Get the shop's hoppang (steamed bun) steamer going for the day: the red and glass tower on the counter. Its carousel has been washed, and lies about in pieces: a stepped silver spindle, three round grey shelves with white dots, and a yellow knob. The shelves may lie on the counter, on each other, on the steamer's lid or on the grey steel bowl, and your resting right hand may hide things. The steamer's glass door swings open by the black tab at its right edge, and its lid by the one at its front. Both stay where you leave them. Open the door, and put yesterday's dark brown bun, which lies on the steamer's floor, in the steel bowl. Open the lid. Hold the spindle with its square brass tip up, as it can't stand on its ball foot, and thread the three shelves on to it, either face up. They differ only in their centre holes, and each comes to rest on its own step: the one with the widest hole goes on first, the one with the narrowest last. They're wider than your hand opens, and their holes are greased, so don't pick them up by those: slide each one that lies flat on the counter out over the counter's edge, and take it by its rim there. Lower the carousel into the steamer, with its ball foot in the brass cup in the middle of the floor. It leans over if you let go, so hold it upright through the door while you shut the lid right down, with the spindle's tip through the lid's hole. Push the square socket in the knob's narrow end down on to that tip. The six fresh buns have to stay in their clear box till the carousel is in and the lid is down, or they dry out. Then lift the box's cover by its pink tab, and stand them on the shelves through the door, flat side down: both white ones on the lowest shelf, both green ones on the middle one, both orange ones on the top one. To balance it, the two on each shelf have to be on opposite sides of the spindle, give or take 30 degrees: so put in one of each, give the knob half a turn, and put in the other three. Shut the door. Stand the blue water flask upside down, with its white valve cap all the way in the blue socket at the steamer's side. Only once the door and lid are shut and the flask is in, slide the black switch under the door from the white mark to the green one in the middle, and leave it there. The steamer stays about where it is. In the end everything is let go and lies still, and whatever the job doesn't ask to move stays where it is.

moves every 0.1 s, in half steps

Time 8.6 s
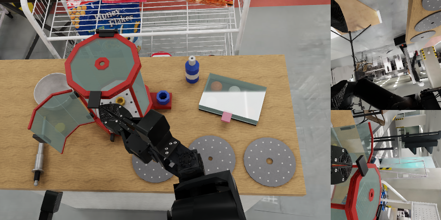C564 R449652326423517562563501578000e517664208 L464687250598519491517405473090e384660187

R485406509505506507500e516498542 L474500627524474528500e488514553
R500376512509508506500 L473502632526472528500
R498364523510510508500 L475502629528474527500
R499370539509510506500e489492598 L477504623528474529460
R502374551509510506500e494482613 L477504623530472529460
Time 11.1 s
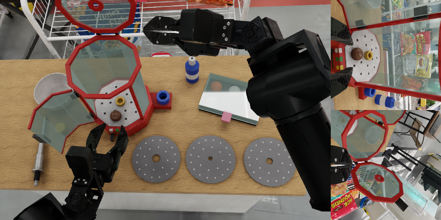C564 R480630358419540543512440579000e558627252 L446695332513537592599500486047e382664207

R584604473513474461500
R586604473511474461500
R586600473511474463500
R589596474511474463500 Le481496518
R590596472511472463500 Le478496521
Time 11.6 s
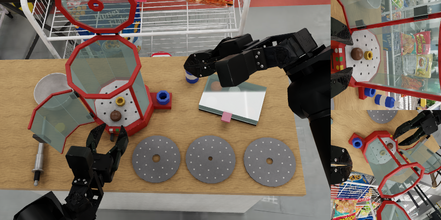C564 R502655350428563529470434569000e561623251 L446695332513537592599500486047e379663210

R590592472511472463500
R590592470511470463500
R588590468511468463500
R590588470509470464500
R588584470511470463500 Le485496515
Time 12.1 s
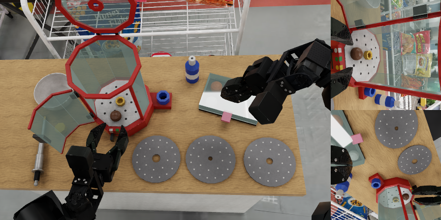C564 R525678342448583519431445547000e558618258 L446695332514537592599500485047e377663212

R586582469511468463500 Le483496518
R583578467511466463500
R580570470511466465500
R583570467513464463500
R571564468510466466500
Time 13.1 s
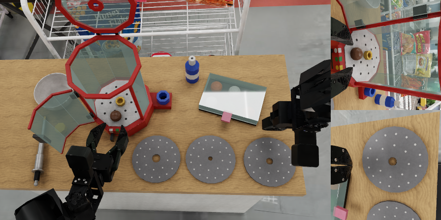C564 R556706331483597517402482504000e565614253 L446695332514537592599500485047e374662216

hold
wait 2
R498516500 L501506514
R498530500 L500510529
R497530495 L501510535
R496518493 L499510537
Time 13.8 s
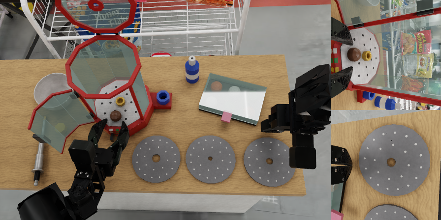C564 R555710331483597517402482503000e565615252 L446698337514537592599500485047e375662219

R497508474 L501512536
R497504454 L499510537
R500502447 L498504523500500498478e497496525
R493502446 L498498509500500498478e489496518
R493502444 L500498502500502500482
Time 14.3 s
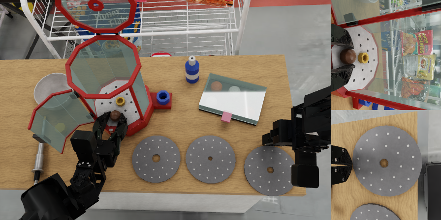C564 R555710320483597518402482504000e570614242 L446699342514537592599499485032e375662223

R495504444 L502500500500500500492
R468480482 L496476460500500500493
R442454516502500500500 L490450418500500500493
R405460545e483512530 L484458389
R391486548 L478474380
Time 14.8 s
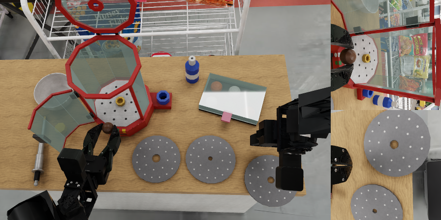C564 R546704319485597519401484505000e572613240 L443692330513537592599500486032e369661216

R381504546 L455492387502504500490
R388504551498498502500 L435498399504506499490
R404506552 L413506409
R418506547 L406506419502504500490e418430426
R445506531 L393502446e421422442
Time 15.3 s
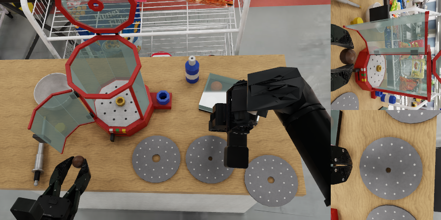C564 R518705332483597518402482503000e559622254 L423690304517534593598499482032e345645197

R461504520 L380506462
R486504511 L376496494500498502490
R493502505 L379498508498496502490
L385496535493498504490
L394494553485502505490
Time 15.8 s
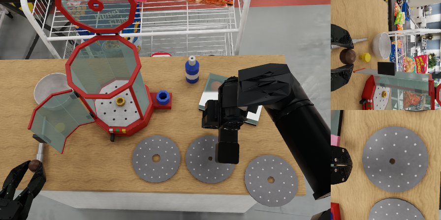C564 R515706334483597518402482504000e557623257 L393691306515539591599499484032e328626199

L430482589481506506490
L465478611475510507490e479472561
L491468628475510507490e504518562
L502464634474508505490
L517468637474504503490
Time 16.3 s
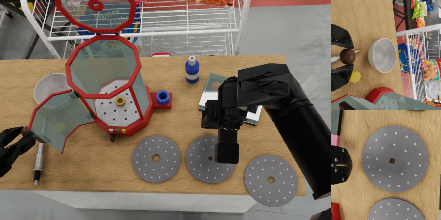C564 R515706334483597518402482504000e556623257 L386691331518564575597500477032e327624218

L522472640474502505490
L535478636474500505490
L536484633474496505490
L539504613478496504490
L531520594480498504490
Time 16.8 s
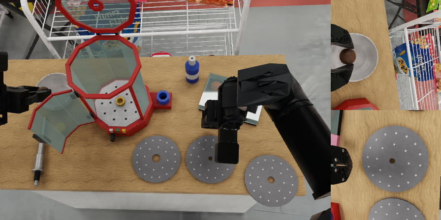C564 R515706334483597518402482504000e556623257 L393691361513581557598499479032e347634253

L518544551488500502490
L509548527e534512520
L501556504e522520500
L506550501
L503532504
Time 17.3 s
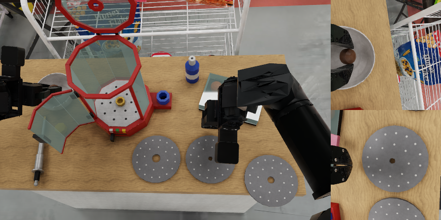C564 R515706334483597518402482504000e556623257 L394702367512582555598500479032e356635259

L504526499
L504514499
L504506497
L504502497
L504502497
L504502497
L504502497
L504502497
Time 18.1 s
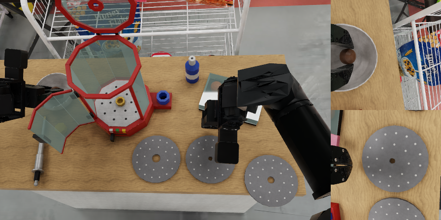C564 R515706334483597518402482504000e556623257 L394704367512583555598500479032e356635259

hold
hold
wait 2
R500512500 L502500500500500500514
R500526500 L500498500500500500511
R501526494 L500498500500500500509
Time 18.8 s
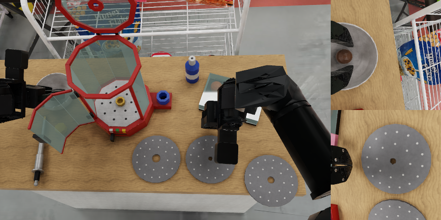C564 R514709334483597518402482503000e556624256 L395704367513583555598499479040e356635259

R500518490
R500508478 L496448489498498500489
R499504462 L493398477496498499488
R499500453 L484410448480496492491
R497500454 L474456411461494487500
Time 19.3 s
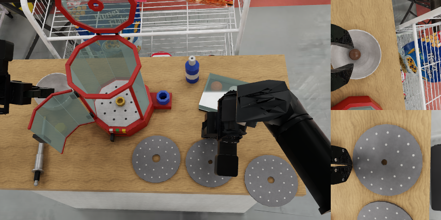C564 R514710328483597518402482504000e559625252 L394692360514587548598496480032e354633260

R497500452 L468490390452492485500
R497500454 L468496388454490483500
R497500454 L473514383454490485500
R497498454 L476530378455490488500e442470473
R473474485 L489544372453492491500e443466470
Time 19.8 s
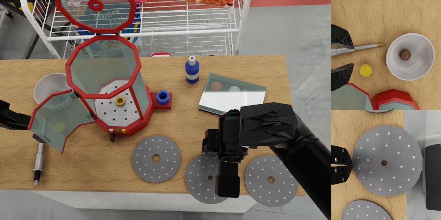C564 R514710317483597518402482504000e565624243 L388692330525596510597475494031e347629257

R449452520 L489546370452494493500
R416462547 L498542386458496492500
R404492550 L497540403464496493500
R395506545 L497528431475498497500e484478499
R397504549 L497522452482500500500e485472505
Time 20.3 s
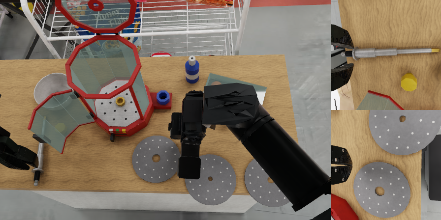C564 R491705327483597518402482503000e552630256 L388701303533592478594468507031e340624253

R411504546 L492506481492500502500
R424504537 L497504495
R452504528
R467502519 Le493482507
R490502510 Le493482507
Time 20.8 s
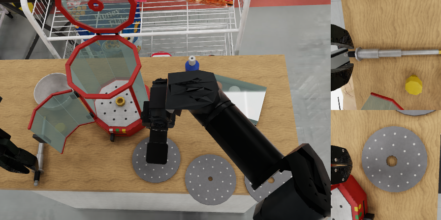C564 R476706335483597518402482503000e539632265 L388702301534591476594467509031e339622254

L492500500
R504502499
hold
hold
R504514499 L500512492513496502500
R506530501 L505524483523492504500
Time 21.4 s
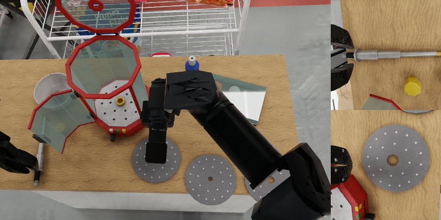C564 R476707335483597518402482504000e539632265 L388703301532593482595469509031e336621251

R503528495 L506526478519494502500
R498518490 L511526482510498500500
R495506476 L508524490
R497502462 L507524495
R497500456 L506514501500500500469
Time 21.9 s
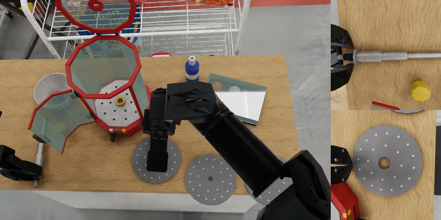C564 R476710330484597518402483504000e540634262 L390709298532594490595469508027e332622243

R495500454 L502504502500500500469
R493500453 L502502500500500500477
R495498454 L500502500500500500489
R495498454 L500472490490496502489
R495500454 L502444479482492503489
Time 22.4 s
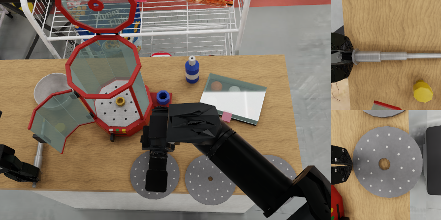C564 R476711319484597518402483504000e546637254 L390706296531594485595470512012e332621243

R493474477503506514524 L504456501498482511490
R493448497505512526524 L506484519514472518490
R495458507511520535520 L507496517520470518490
R490484500512524540509 L507498515520470517490
R497500484512526540500 L509498515522470516490
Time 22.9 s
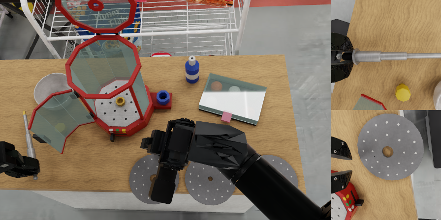C564 R473704319461587530412456516023e556637240 L391702301518598505592481535012e327618236

R498496482512528540500 L511498512523470516490
R502494469512526540500 L517496505527476515490
R503494463514526540500 L520496498531480512490
R508494449516526538500e529488388 L526498487534488510490
R512492436516526538500e523482387 L526500479538494509490
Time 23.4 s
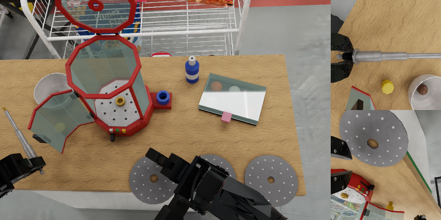C564 R474702313444566550437427525023e565636218 L394701304503594534586480547012e327621230

R521492418516526538500 L531500469538500505490
R525494408518526537500 L533500463537504503490
R529502390521524537500 L531500461537510503490
R536510381523524534500 L532502457537514501490
R540532390523526532500 L528502458537514501490
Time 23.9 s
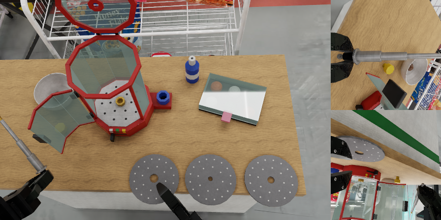C564 R481699288441527577476404515023e566629189 L402699297504572569589466530012e328627219

R538546405523526532500 L526506458535516503490
R527560440520522527500 L531506459533520504490
R517566472517518523500 L534504465533520504490e515524454
R507548495511512516500 L539504470533522504490e520528457
R507536496506508511500 L540502474533522504490
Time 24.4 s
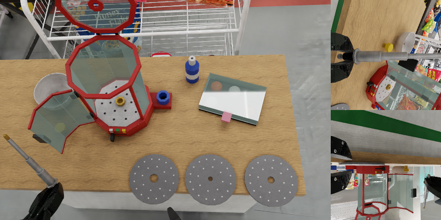C564 R486710277452501588499400500023e552640179 L411698290518545587593463500012e331633209

R504514499505504505500 L543502481533524504490
R502510500 L552504484531526504490
L557504491528528507490
L565502497528532507490
L573500506526534507490
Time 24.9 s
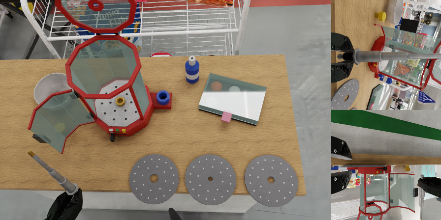C564 R486711277453499588500400499023e550642179 L424698287538524589590470470012e337640207

L576502512522534510490
L578500515522534510490
L579500519522536510490e527526521
L581502519522536510490e529526523
L576498522522534508490
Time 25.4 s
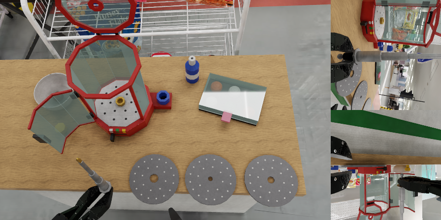C564 R486711277453499588500400499024e550642179 L447699290567511573574488434012e343646214

L569498521520530508490
L561498519518526507490
L543498512511518504490
L528500509509512504490
L515500503505506503490
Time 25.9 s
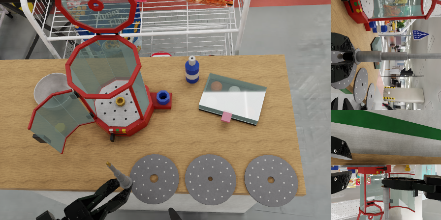C564 R486711277453499588500400499024e550642179 L459699293579507561561500421012e348649220

L505500503
hold
L500496502
L500496502
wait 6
R484498523
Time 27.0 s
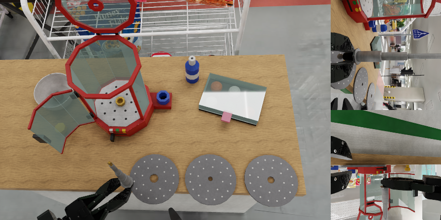C564 R486711277453499588500400499024e550642179 L459699293579507561561500421012e348650221

R470498545
R471494549
R478496541
R488498521500500500476
R495498507500500500476
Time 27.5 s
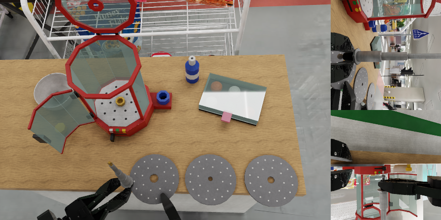C564 R481711287453499588500400499011e546646183 L459699293579507561561500421012e348650221

R498500498500500500484
hold
R500500498500500500495
R500502500500500500495
R500502500
hold
R506488501
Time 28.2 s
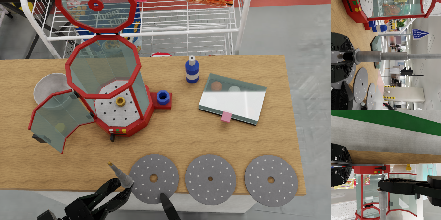C564 R481711287453499588501400499005e547646183 L459699293579507561561500421012e348650221

R513474502
R539452513
R560438523
R553418530488498502495
R532402528477494507495
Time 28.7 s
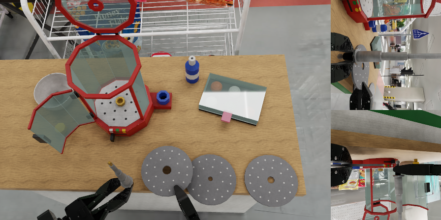C564 R490701290453504588501400505005e558636183 L459699293579507561561500421012e348650221

R514374528480488512495
R507366525485484515495
R511362516499474515495
R516366507509466513495
R511380486517466503495e523416502
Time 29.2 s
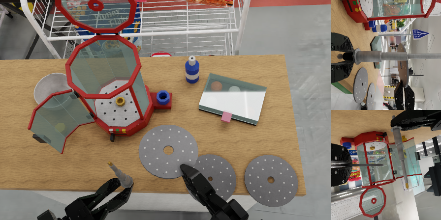C564 R495666294435504576510401514005e578605194 L459699293579507561561500421012e348650221

R503382463524466497495e493458442
R493394444523476491495
R477400437520482486495
R444430456510488490495
R423460483507494495495
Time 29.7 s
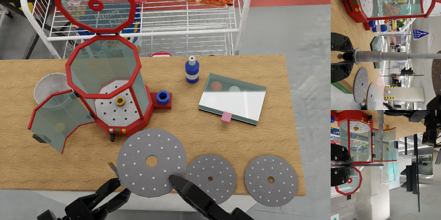C564 R489645283423500564500400501005e574599179 L459699293579507561561500421012e348650221

R414482497
R413490503
R424494505
R431494503e511530545
R451496501e504526532
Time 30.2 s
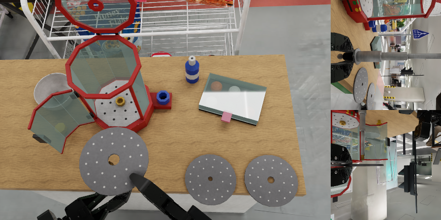C564 R472644284422500563500400500005e577604188 L459699293579507561561500421012e348650221

R468494502
R484494501
R492494500
R496496499
R498496498
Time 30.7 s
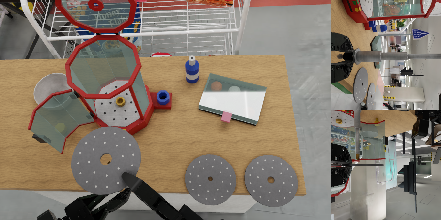C564 R468644285422499563501400500005e577606191 L459699293579507561561500421012e348650221

R498496498
R498496500
R498496500
R498496500
R498496498
R498496498
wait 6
R504510499
R507520496
R506548499
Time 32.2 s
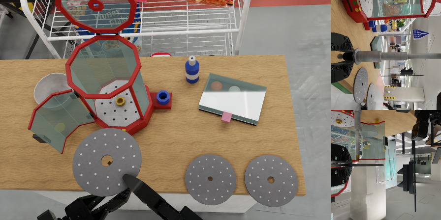C564 R468645284422499563501400499005e577606191 L459699293579507561561500421012e348650221

R502568500
R502556500
R502556500
R500564500
R500554500
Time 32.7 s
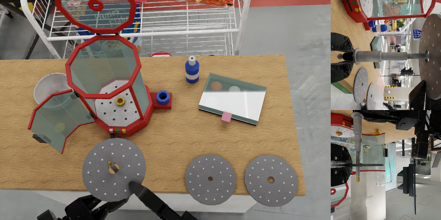C564 R468660284422499563500400499005e575614194 L459699293579507561561500421012e348650221

R500548502
R500552502
R502556500
R502530500
R500524500
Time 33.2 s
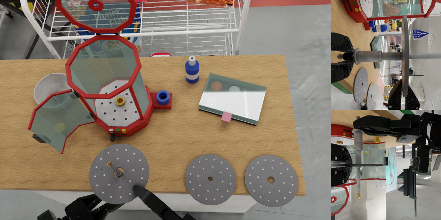C564 R469671284422499563500400499005e571623192 L459699293579507561561500421012e348650221

R498526500
R500528498
R500522498
R500518498
R500518498
